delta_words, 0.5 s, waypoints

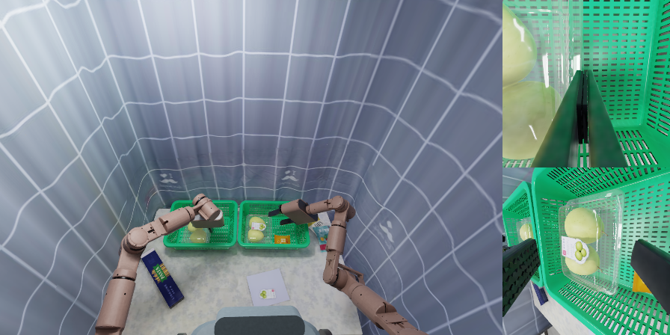R 151 1092 713, -68 70 21, 71 70 -5, 82. L -168 1168 691, 4 98 18, 100 -5 1, 0. Camera 1229, 2 72 69, 100 -3 0

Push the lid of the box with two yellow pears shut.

R right 1 away 1 tipaway 0 open 1 L left 24 up 3 away 1 tipaway 0
